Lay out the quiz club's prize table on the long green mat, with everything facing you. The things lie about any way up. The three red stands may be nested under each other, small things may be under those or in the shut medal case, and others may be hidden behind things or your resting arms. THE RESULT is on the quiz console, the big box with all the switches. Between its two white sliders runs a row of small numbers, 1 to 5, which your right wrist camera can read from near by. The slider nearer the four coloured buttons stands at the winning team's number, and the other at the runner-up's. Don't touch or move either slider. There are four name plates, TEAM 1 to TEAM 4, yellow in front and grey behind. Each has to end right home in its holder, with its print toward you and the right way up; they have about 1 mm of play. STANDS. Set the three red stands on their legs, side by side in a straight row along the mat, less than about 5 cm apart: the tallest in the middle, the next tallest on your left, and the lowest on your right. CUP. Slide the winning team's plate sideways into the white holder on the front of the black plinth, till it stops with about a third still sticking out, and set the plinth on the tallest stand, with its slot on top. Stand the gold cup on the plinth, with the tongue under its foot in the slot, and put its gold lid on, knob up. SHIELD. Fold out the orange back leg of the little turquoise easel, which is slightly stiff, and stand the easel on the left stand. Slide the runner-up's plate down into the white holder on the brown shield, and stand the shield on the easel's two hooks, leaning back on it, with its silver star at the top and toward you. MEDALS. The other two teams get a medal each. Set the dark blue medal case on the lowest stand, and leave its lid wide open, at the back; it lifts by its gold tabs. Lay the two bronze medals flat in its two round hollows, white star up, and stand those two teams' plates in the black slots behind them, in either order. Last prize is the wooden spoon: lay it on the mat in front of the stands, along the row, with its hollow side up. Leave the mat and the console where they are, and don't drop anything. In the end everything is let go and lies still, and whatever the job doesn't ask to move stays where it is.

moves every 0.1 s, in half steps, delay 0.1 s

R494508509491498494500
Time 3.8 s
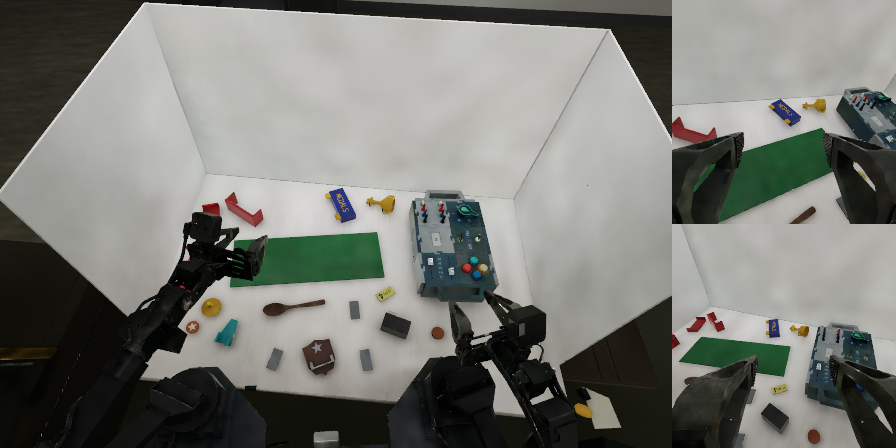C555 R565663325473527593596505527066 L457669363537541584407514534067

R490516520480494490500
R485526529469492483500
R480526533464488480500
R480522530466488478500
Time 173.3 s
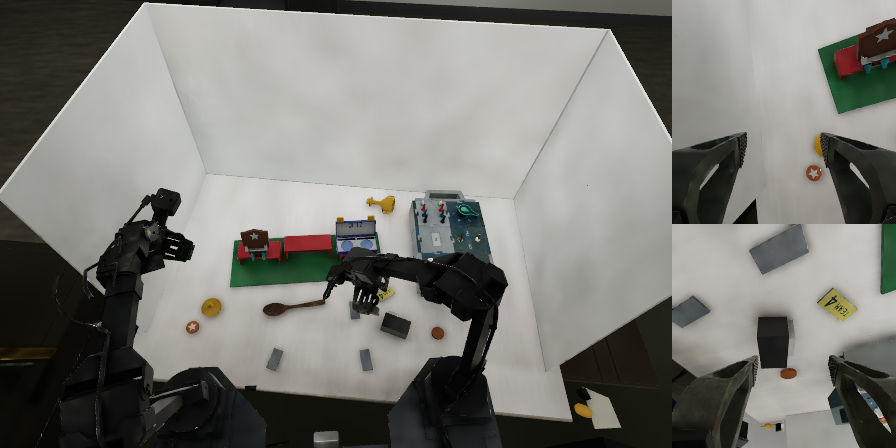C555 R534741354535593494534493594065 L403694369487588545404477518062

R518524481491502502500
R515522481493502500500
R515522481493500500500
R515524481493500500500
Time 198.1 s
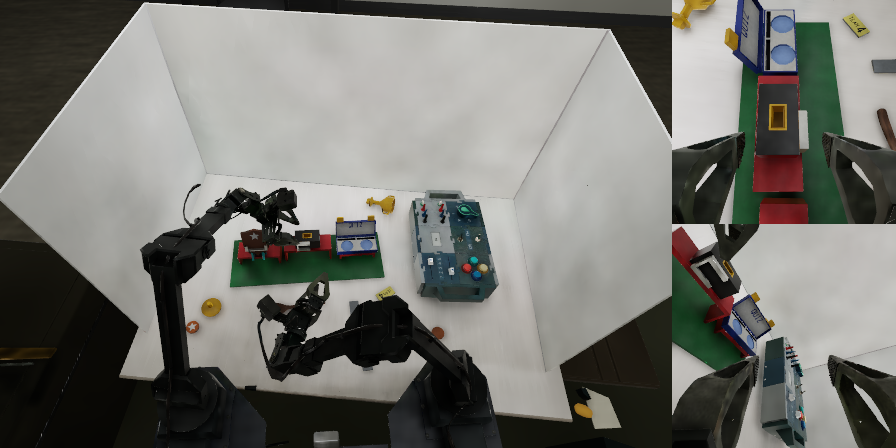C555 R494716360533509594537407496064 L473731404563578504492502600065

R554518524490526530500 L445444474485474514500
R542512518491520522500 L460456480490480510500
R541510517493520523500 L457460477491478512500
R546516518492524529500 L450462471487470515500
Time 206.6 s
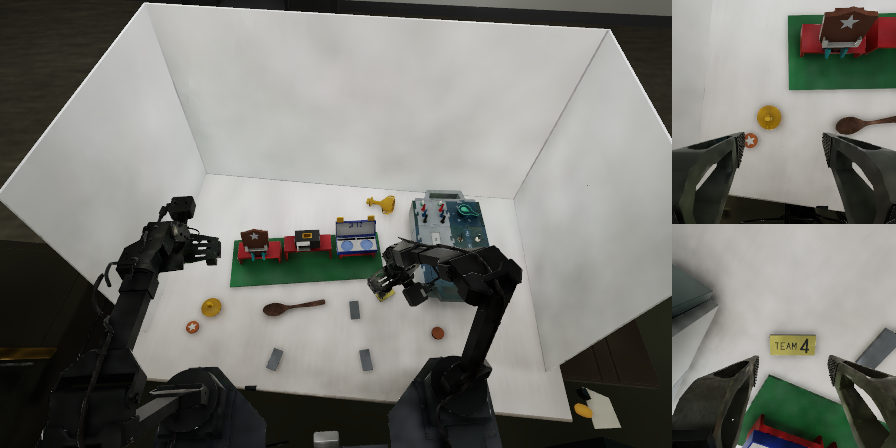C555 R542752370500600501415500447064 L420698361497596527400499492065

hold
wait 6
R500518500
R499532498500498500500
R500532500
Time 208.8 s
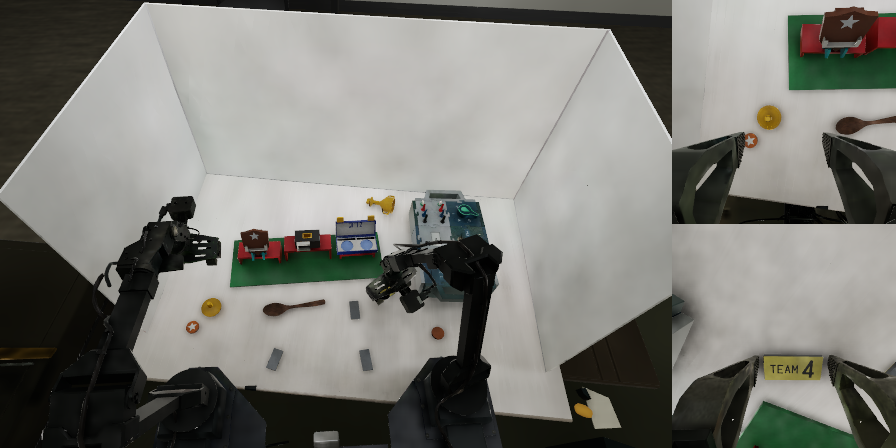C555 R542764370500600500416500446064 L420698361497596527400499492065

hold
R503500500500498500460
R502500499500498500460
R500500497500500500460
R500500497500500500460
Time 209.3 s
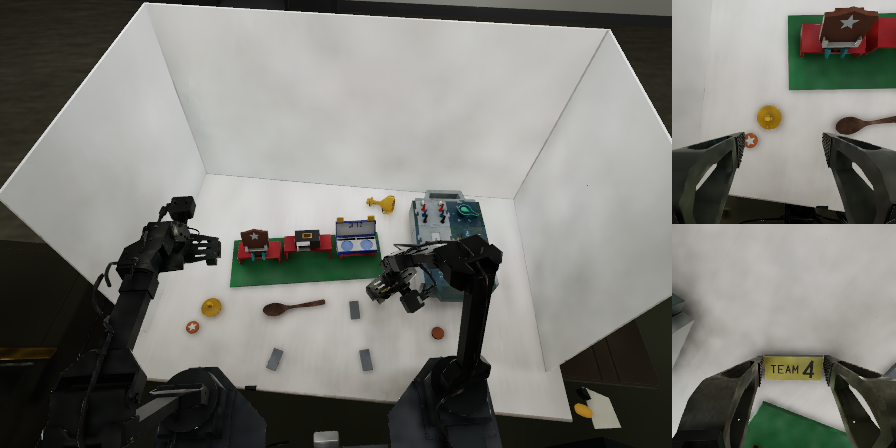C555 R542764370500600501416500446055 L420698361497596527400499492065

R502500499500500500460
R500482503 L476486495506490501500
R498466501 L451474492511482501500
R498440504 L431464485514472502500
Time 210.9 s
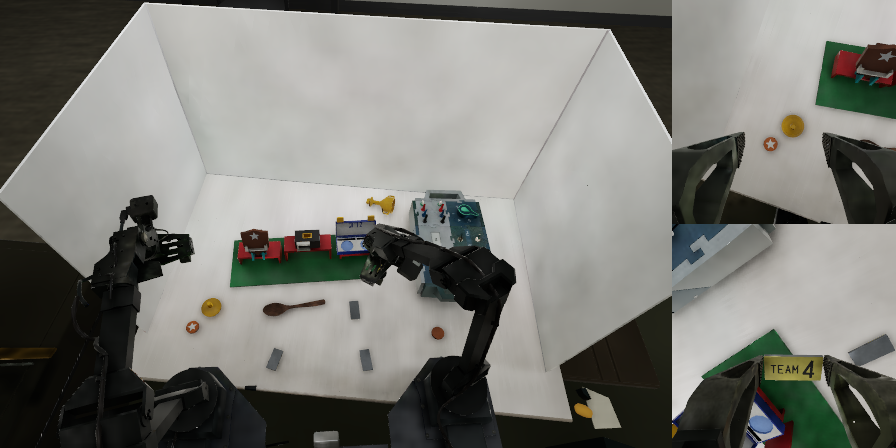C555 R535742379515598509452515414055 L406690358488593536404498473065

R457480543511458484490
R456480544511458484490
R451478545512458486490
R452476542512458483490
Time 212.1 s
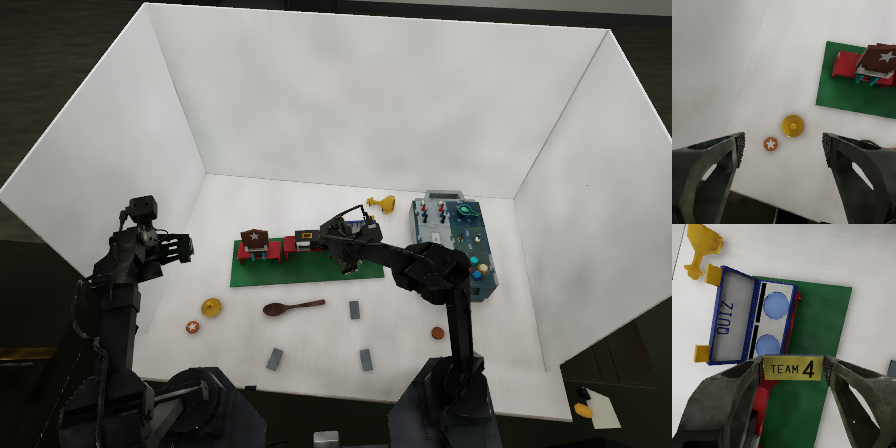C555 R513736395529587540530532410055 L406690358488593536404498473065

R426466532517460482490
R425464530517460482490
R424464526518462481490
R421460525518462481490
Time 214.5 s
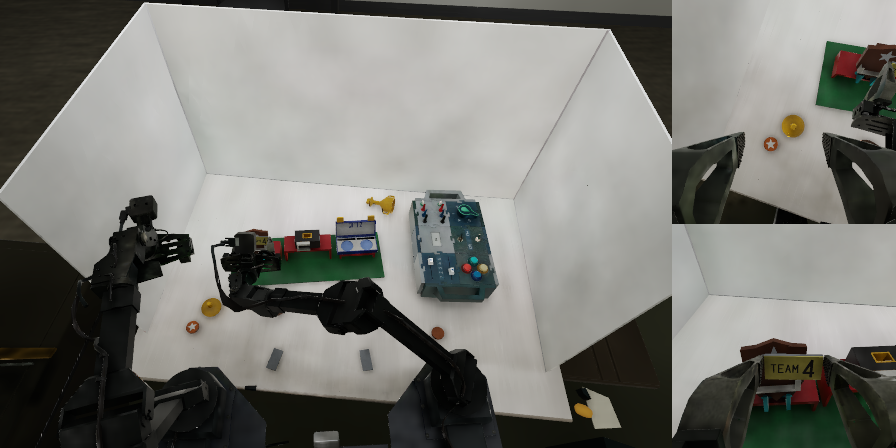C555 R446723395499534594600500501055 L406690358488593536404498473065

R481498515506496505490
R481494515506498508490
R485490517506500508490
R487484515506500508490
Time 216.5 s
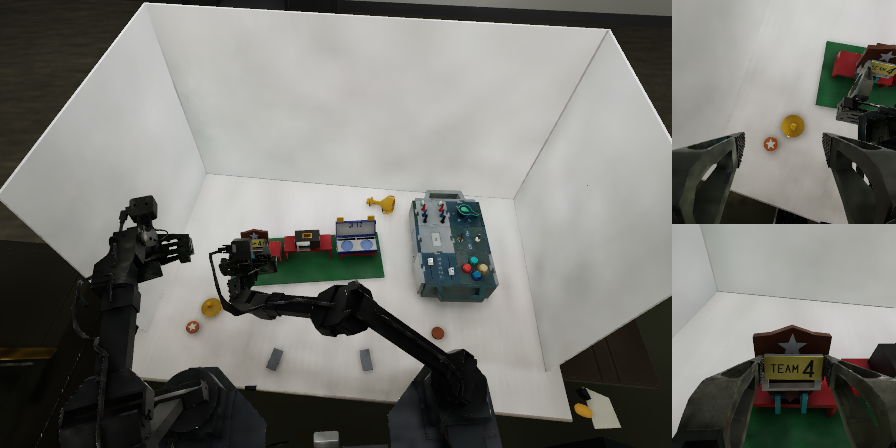C555 R442731398496530595600499505055 L406690358488593536404498473065

R501492502
R500494500
hold
hold
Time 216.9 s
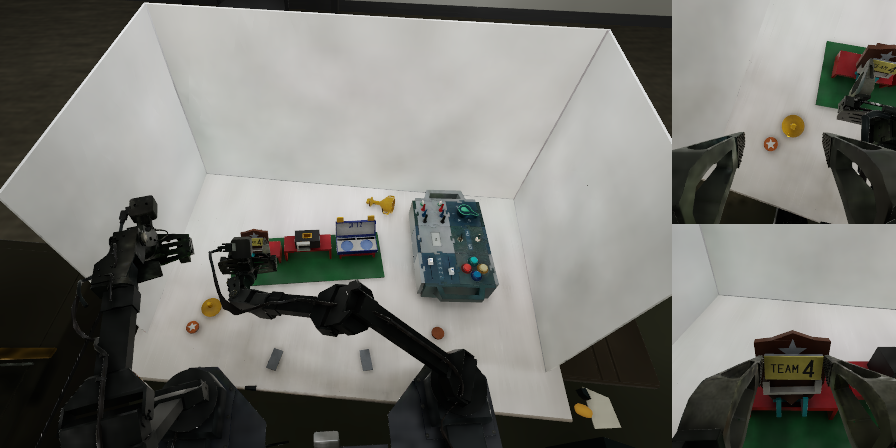C555 R442729398496530595600500505055 L406690358488593536404498473065

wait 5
R500504500
hold
hold
R501504502
hold
hold
R501506504499498498490
R500508507
R502512509499496498490
R500514510497496500490
R502522509496496498490
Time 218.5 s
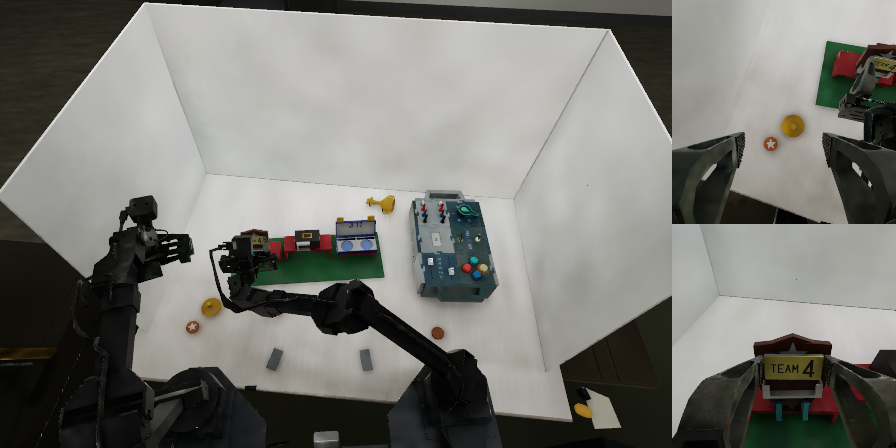C555 R442729399494530595600501506055 L406690358488593536404498473065

R500518507
R501518502
R502514499
R500514497
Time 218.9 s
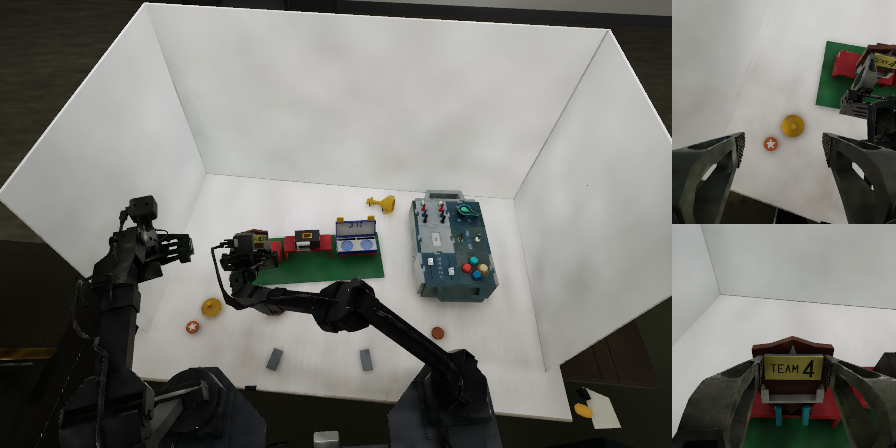C555 R442730401493531595600501507055 L406690358488593536404498473065

R502514499
R500514497
R502514499
R502512499
R502512499
R502516496
R502510499
R500506497
R502504499
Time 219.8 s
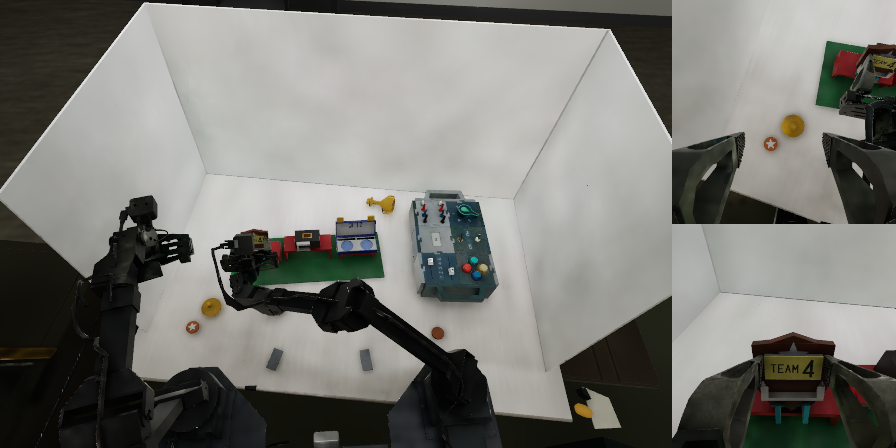C555 R442731400493531595600501507055 L406690358488593536404498473065

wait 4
R499502498
R498502497500498500490
R496502498
hold
R499504498
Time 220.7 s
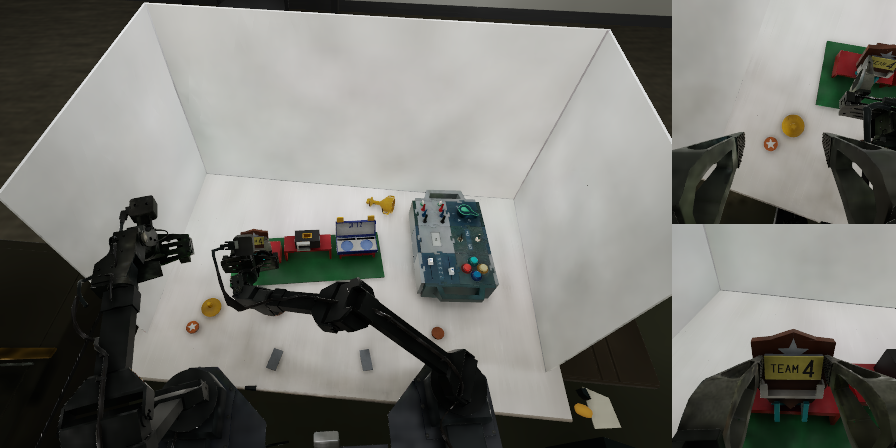C555 R442732400493531595600500508055 L406690358488593536404498473065

R500506497
R500510497
R499512496
R499508496
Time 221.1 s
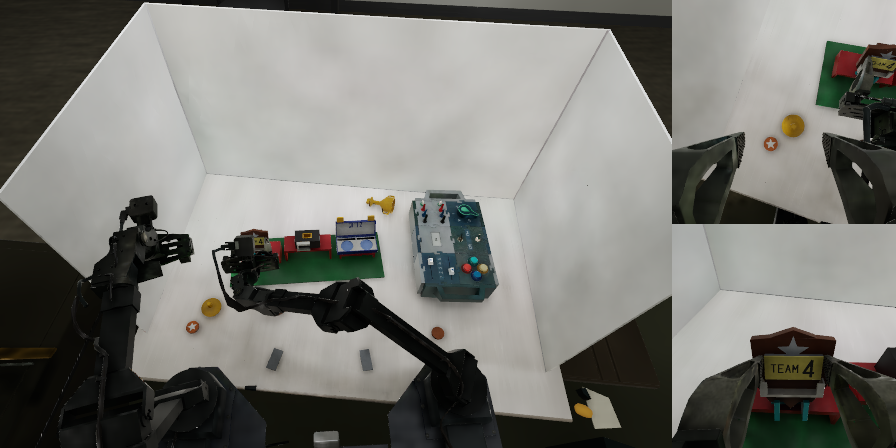C555 R442733400493531595600500508055 L406690358488593536404498473065

R499506496
R499504496
R499504496
R499504496
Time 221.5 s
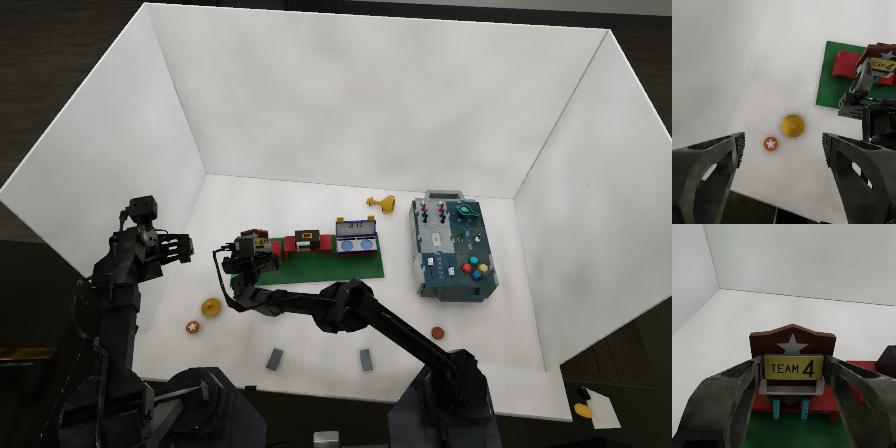C555 R443733400493531595600500508055 L406690358488593536404498473065

R498502497
R498502497
hold
R498500497
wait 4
R500502500502502499490
R499506498504504499490
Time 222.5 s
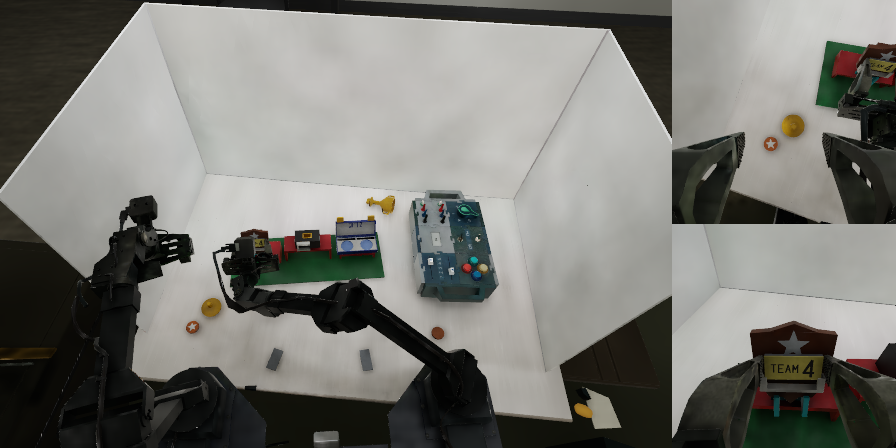C555 R443734400493531595600500508055 L406690358488593536404498473065

R498508497
R494504495
R493498498
R494500499
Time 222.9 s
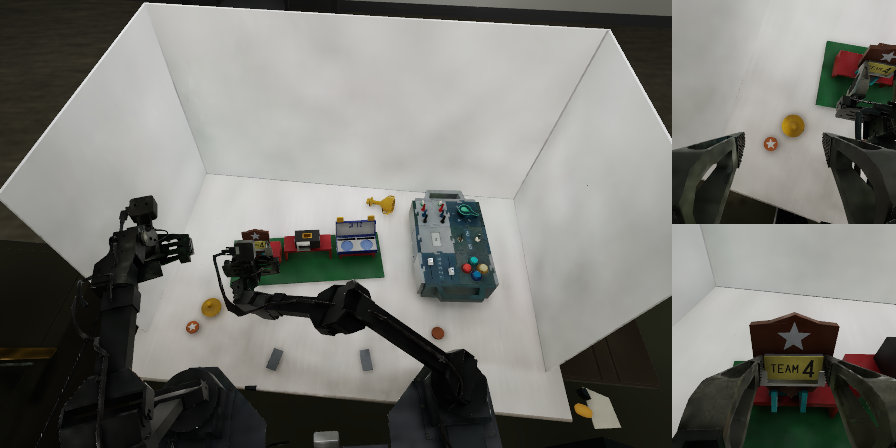C555 R443736399495530595600499506055 L406690358488593536404498473065

R493498498
R496500498
R495500496
R495500496
R495500496
R496502498
R496500498
hold
R496498498
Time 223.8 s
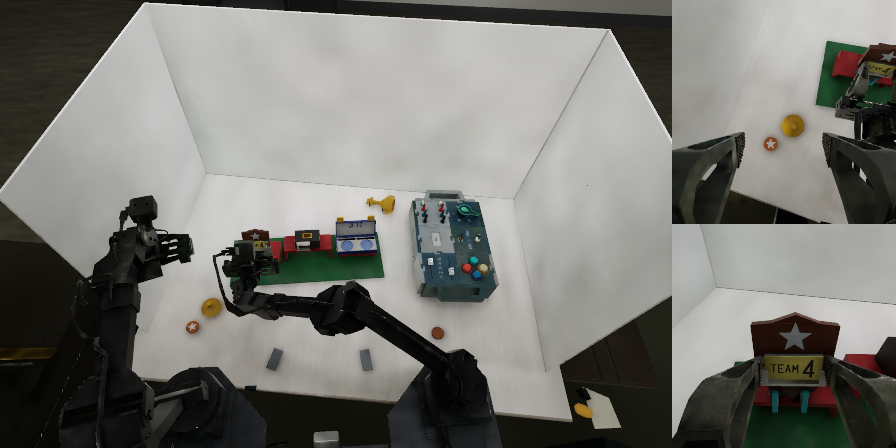C555 R443736399495530595600499506055 L406690358488593536404498473065

hold
hold
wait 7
R501500502499500498514
R500502500499498498512
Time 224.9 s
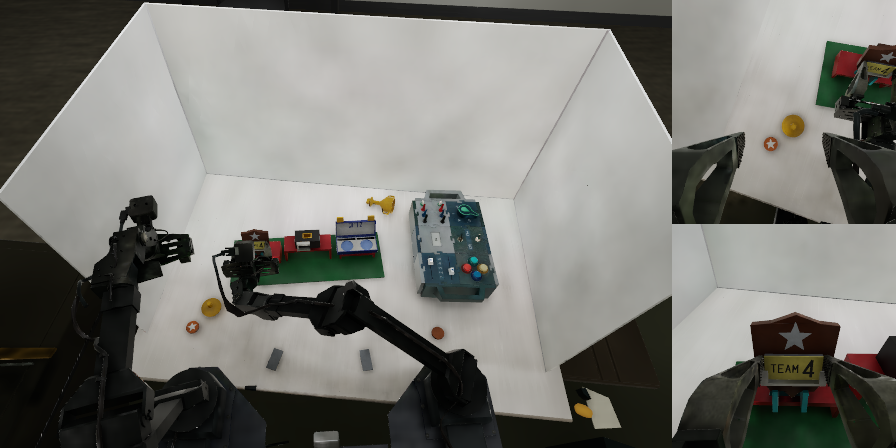C555 R442736399494530595600499506055 L406690358488593536404498473065

R500502500499498498510
R504498502
R504498502
R504498502
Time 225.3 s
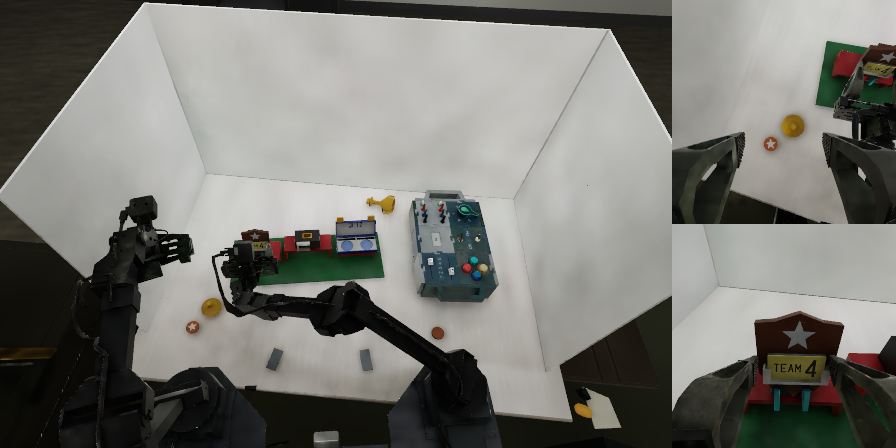C555 R442736399494530595600499507065 L406690358488593536404498473065

R504498502
R503490498
R506482495
R504478479
R502472466
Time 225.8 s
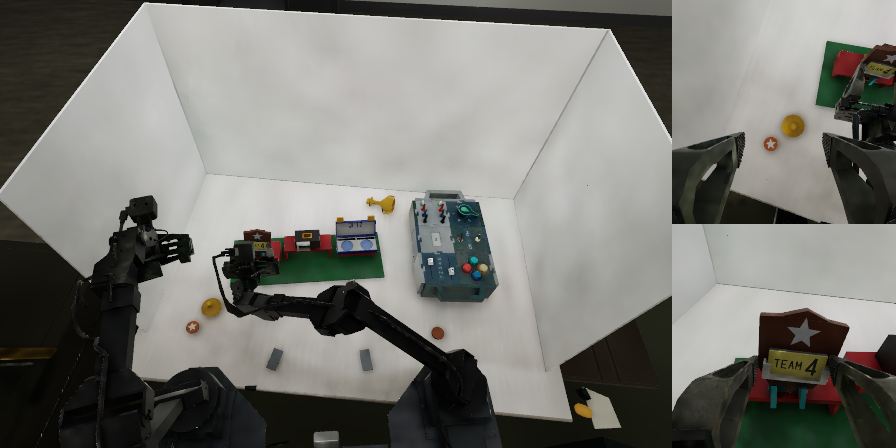C555 R443737398494531595600498507065 L406690358488593536404498473065

R501448452
R503430445504502505500
R504442462504502505500
R508434494498494501500
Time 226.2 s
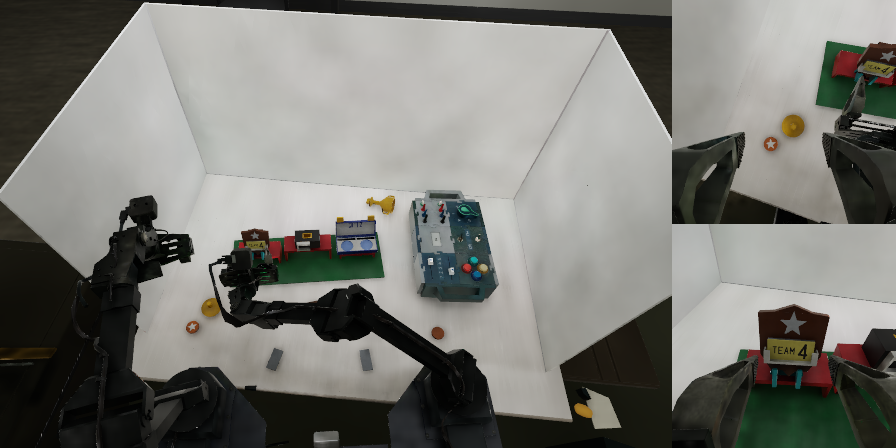C555 R443731389494531595600497507065 L406690358488593536404498473065

R520424523494488495500
R519426531495490496500
R525452539492484493500
R525476539489474489500
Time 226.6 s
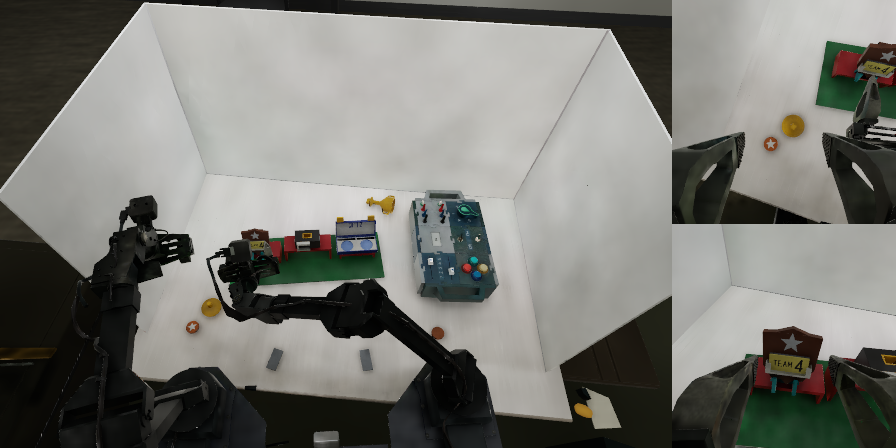C555 R444722390488535593599494515065 L406690358488593536404498473065

R527488535486466485500
R532492531486464485500
R533500520485464487500
R536506510483464488500
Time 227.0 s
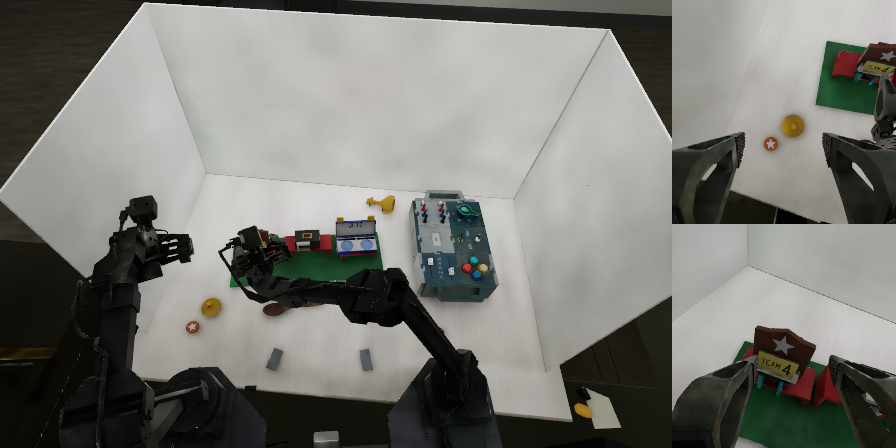C555 R448723394473546585592487537065 L406690358488593536404498473065

R537504502484464489500 L522520506495506496481
R538504496486466491500 L546538510490512493481
R530504497491476494500 L549540511488512491490
R530504492492478496500 L556542507487514493500
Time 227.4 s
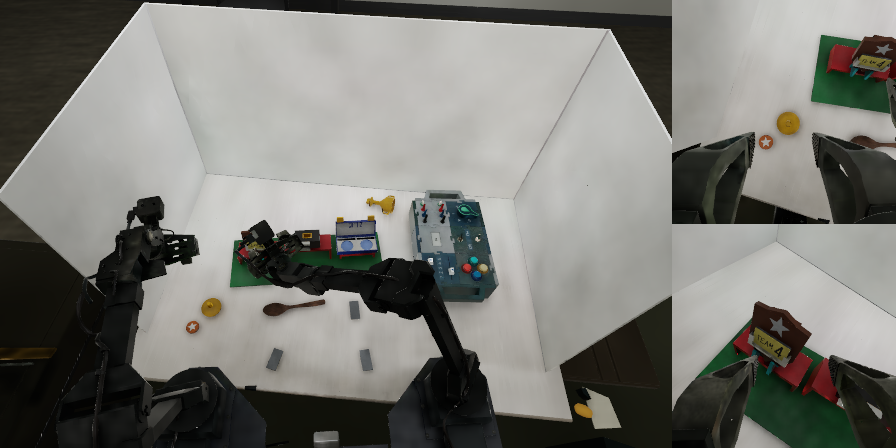C555 R453725393459556572581486557065 L410694359492594533403499477048

R531506488491476494500 L560548502485514494500
R535506486488474494500 L567556502484516492500
R538504484489476496500 L570556496484516492500
R540508477488476497500 L568556490484516495500
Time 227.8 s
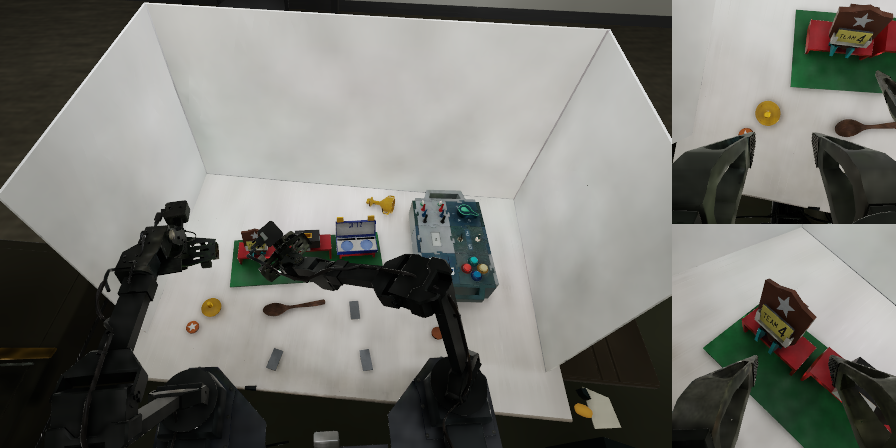C555 R458727389450562561569487571065 L420702360498597525401502485047

R541508474488476497500 L570554489484516495500
R542508470487476500500 L568554483482516496500
R543506467486478501500 L566552477482516496500
R543508464486476501500 L563552474483516498500
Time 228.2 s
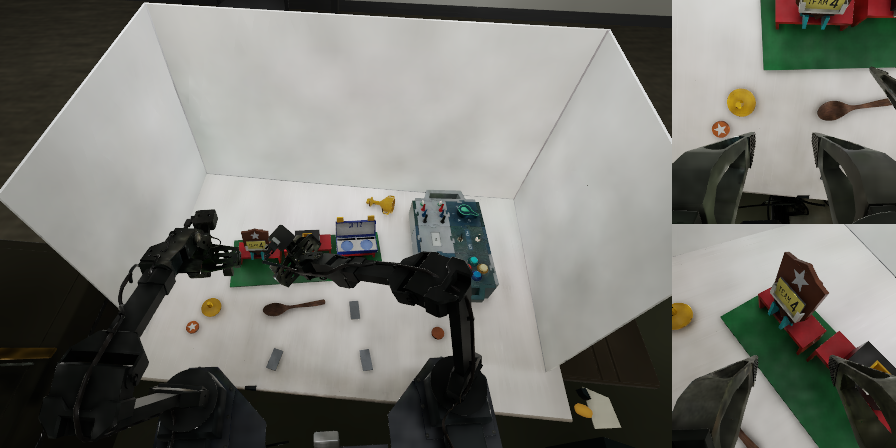C555 R464729383442567547556490582065 L432711359503599515400504494047

R545506460484476499500 L564552469482516499500
R547506456487474500500 L562552463482516499500
R546508452487474500500 L561552461482516499500
R547508449486476501500 L556550457483514501500
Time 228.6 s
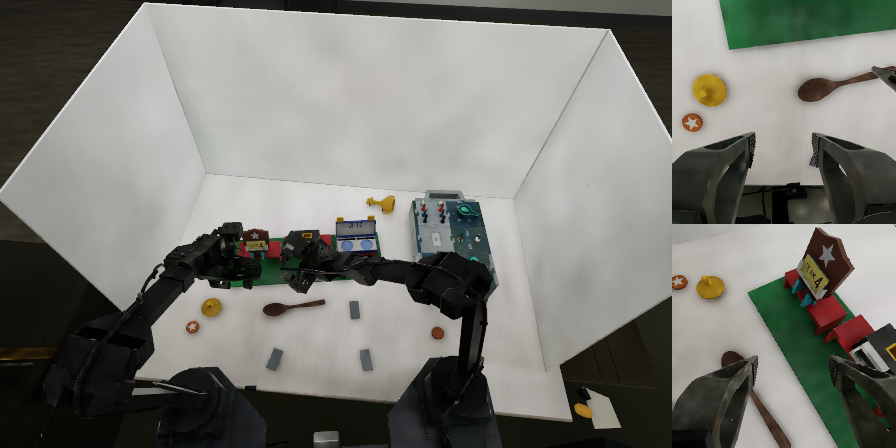C555 R470730374435570531541497591065 L443720354505600504400505504047

R547506446485476504500 L555550453482514503500
R547506446485476504500 L552550450482516503500
R547504443485476507500 L547550443481516505500
R548504438483476508500 L542550440482516506500
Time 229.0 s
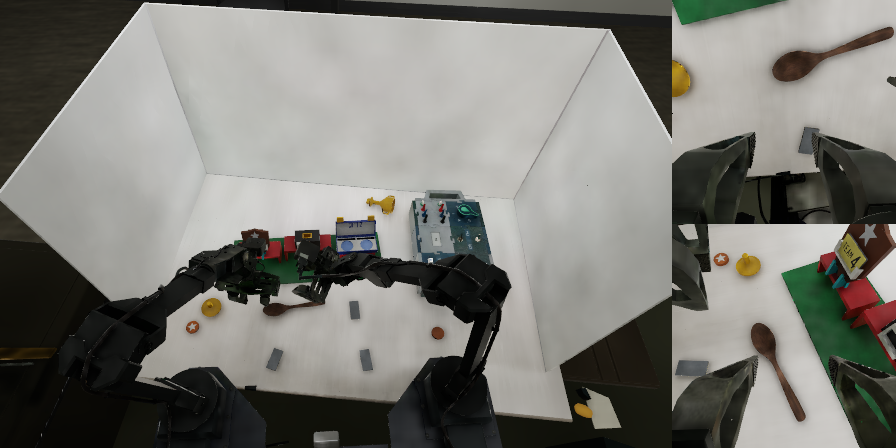C555 R478730364430570515525505597065 L452729346503600493401504513047

R547502439483478508500 L538550438482516506500
R545502438483478508500 L534550436483516508500
R547502436483478511500 L529552435483514508500
R547502436484478512500 L524552433485514507500
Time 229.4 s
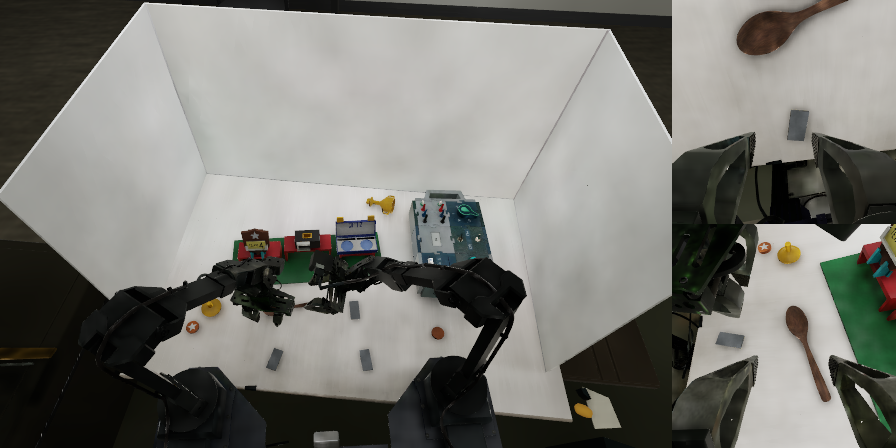C555 R485730352426567498509514599065 L459738337498598482402502522047

R545510443483482513500 L512560440488510507500
R543516447481482515500 L504568446492508506500
R539522455483486513500 L498566454494506505500
R530522470484492509500 L497542467
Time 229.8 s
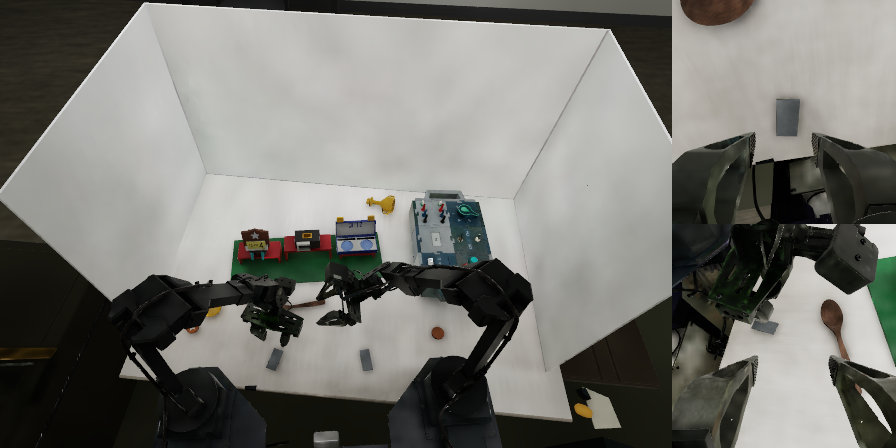C555 R492730342422560482493520598065 L462749328493597476404500528047

R518534491488498504500 L497518480
R511544501491502502500 L496504488
R510548507493504500500 L496502491
R510544507492504499500 L496500491
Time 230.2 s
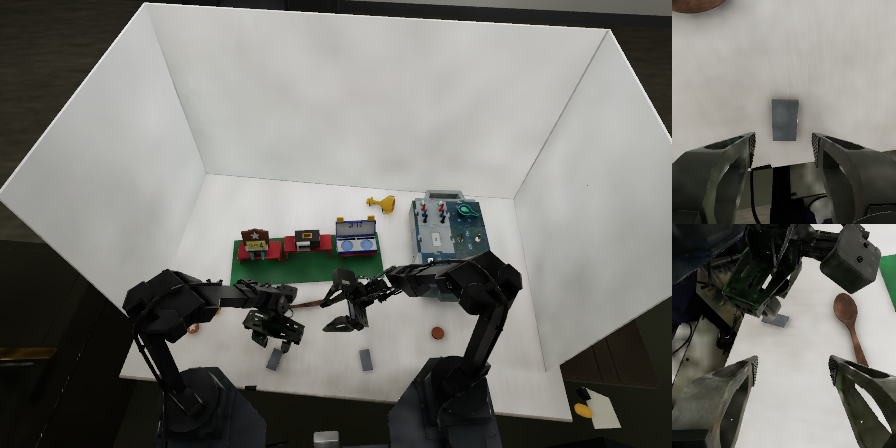C555 R494734340421557477488522597065 L462753326492597476404500528047

R509536508493504500500 L498500491
R507530510494504499500 L499500496
R504526509494504499500
R504526509496504501500
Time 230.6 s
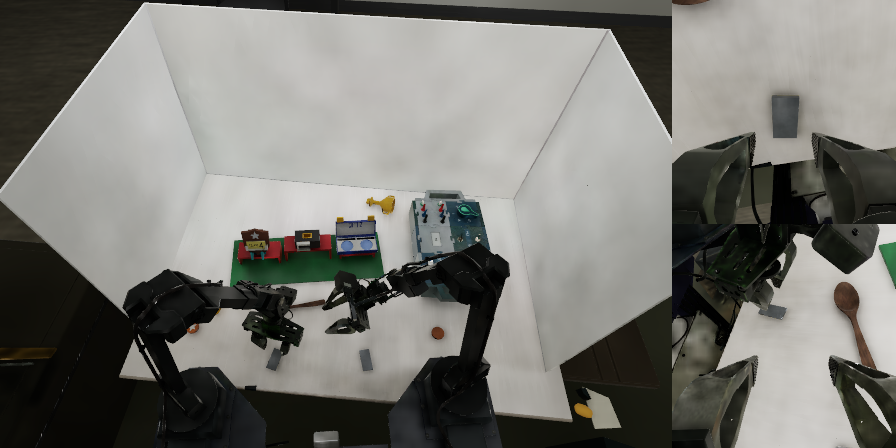C555 R496739341421557476488524596065 L462753324492596475404499529047

R504524512
R504524512
R503518510
R500512507
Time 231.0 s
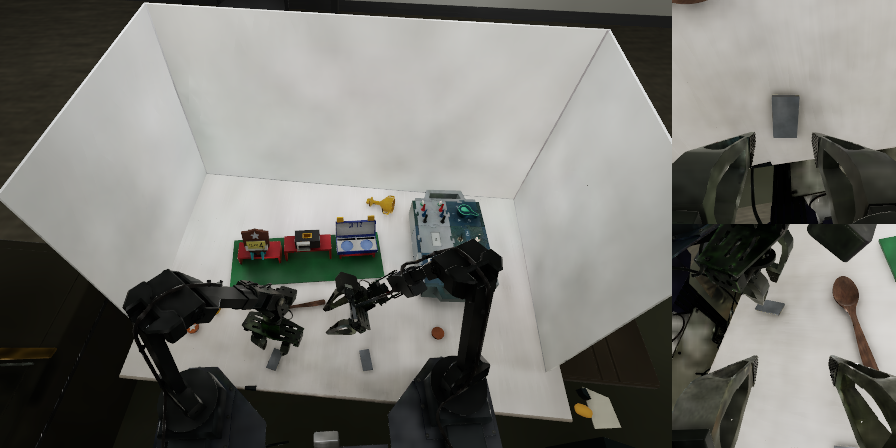C555 R496742341421557477489524596065 L462753324492596475404499529047

R500508507
R502508506
R502508506
R500508507
R501504504
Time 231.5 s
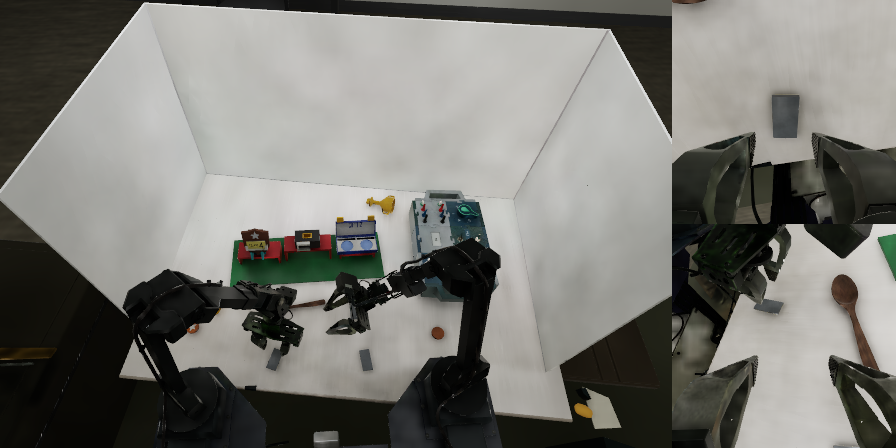C555 R496743342421556477489524596065 L462753324492596475404499529047

R501504502
hold
hold
hold
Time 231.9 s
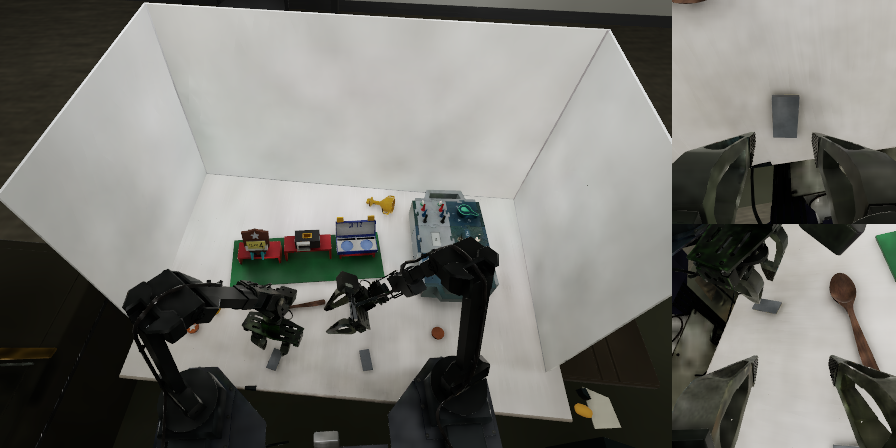C555 R496743342420556477490525596065 L462753324492596475404499529047

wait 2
L498518494
L500530493500500497500
L499536488
L497532487
L496530488
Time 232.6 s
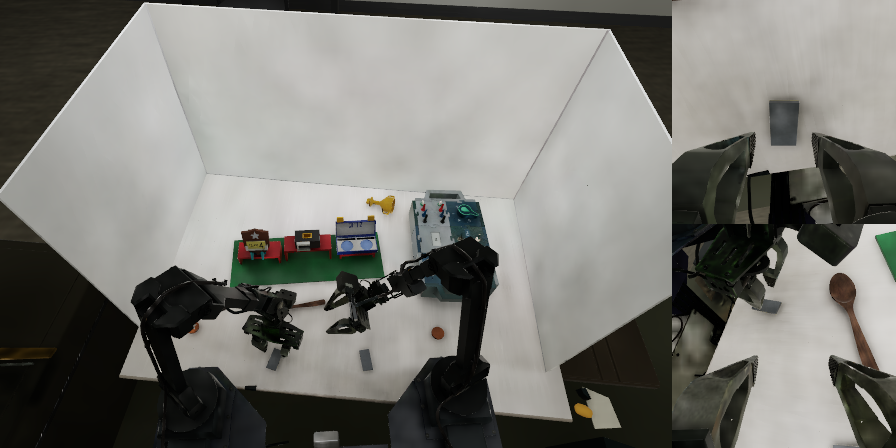C555 R496743342420556477490525596065 L462757324494597476404501528047

L497526490
L497522490
L497516492
L497516492
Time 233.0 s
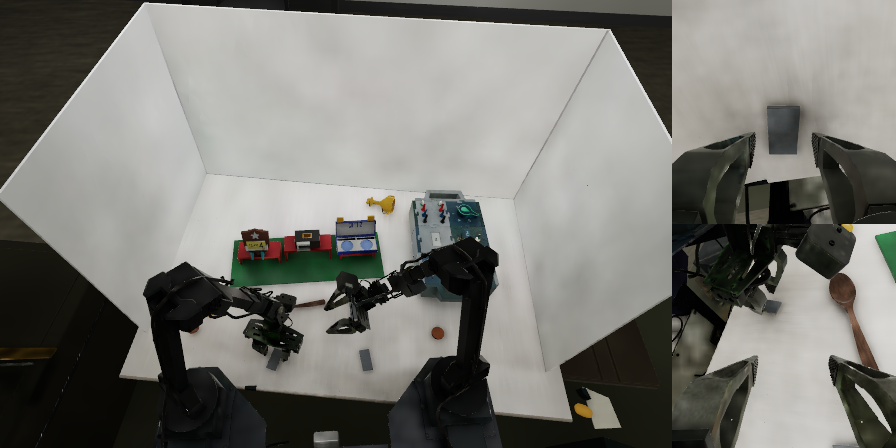C555 R496743342420556477490525596065 L462761323494597476404501528047

L496516491
L497518490
L497514492
L499508496
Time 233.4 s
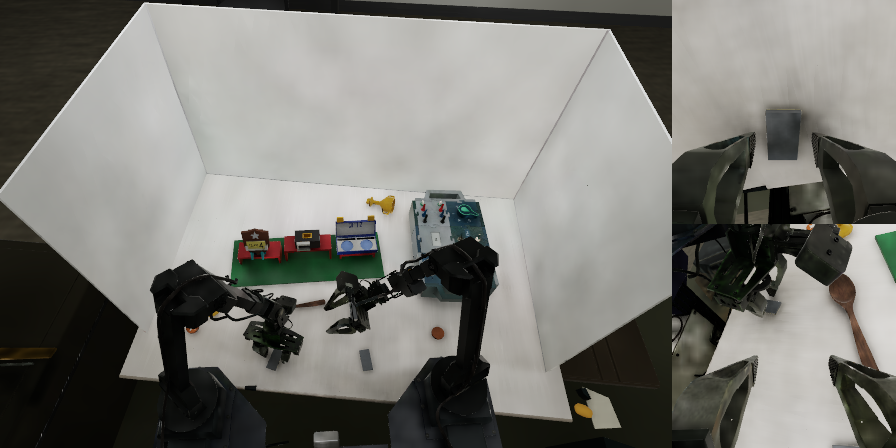C555 R496743342420556477490525596065 L462763322494597476404501528047

L498506497
L496504495
L496504495
L496504495
L498504497
L496504495
L496504495
L498504497
L499504496
L498504494
L498504497
L496504495
L496504495
L498502494
L496498495
L498498497497502500460
L499500496497502500460
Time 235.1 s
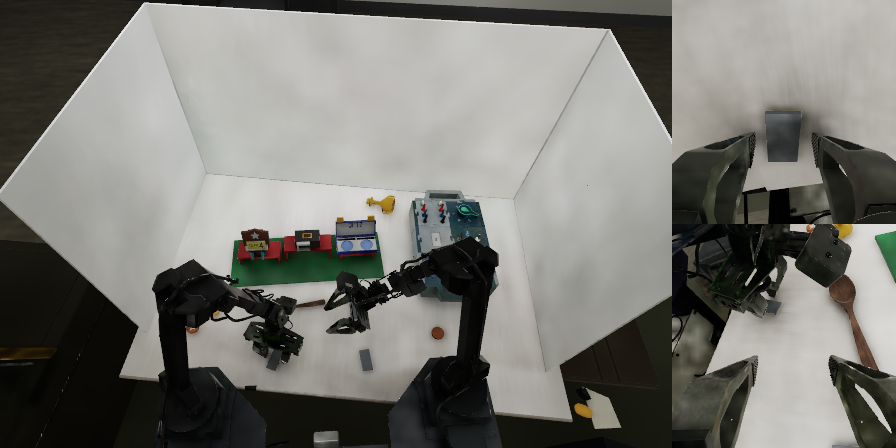C555 R496743342420556477490525596065 L461764322494597476404501528040

L499500498500500500468
L499500498500498500474
L498500497498500501474
L497500500498500501474
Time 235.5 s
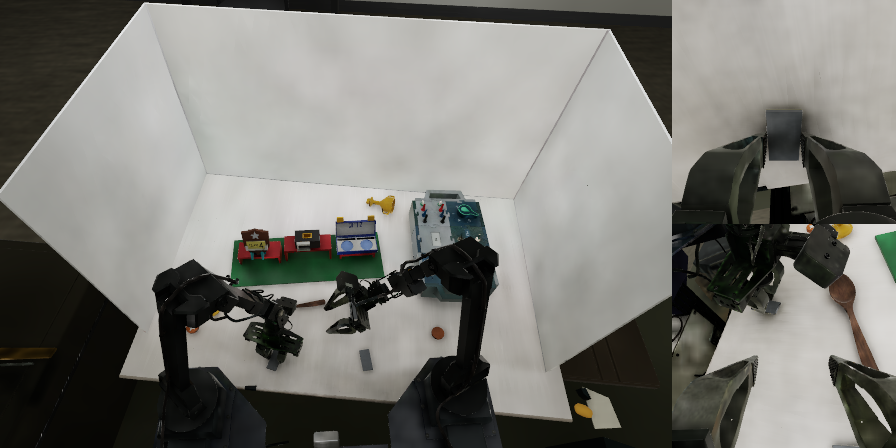C555 R496743342420556477490525596065 L461764321494597475404501529028

hold
hold
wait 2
R500480523503500510500 L501484502
R498462547505500524500 L501468502
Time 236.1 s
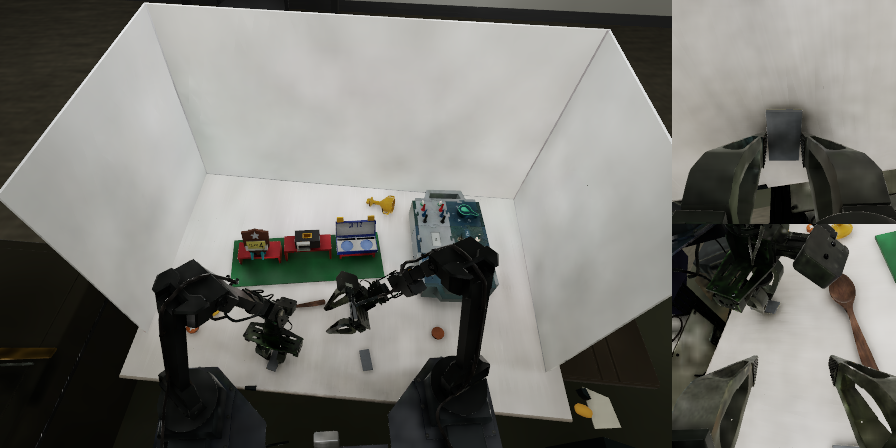C555 R496743343420555477490525596065 L461763321493596474404501529028

R503442573508502534500 L507438510502496496490
R510434583512502539500 L518416517501492492490
R523430586516502541500 L535418536499482483490
R530426585519502541500 L552428551496472475490
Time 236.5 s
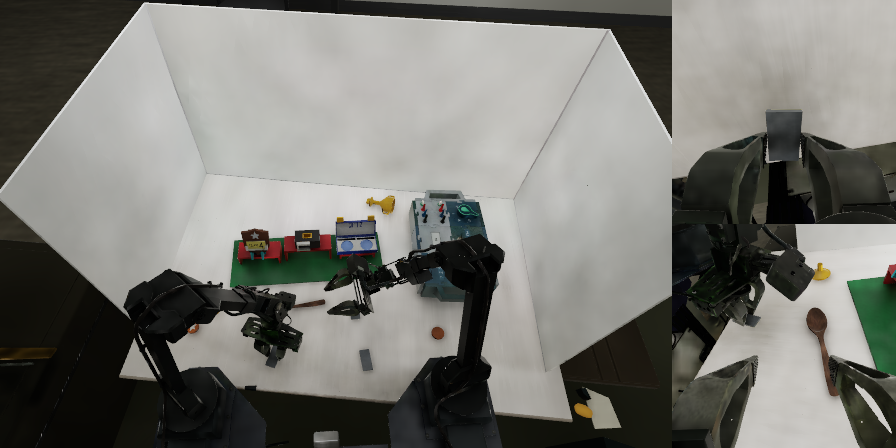C555 R497733354410540480486516598065 L463753322496596473404504527028

R540424582520502540500 L560434565497468467490
R548424579520502540500 L562434571498468464490
R558426572522502539500 L561430579501470462490
R566426570524504537500 L558428582502472460490
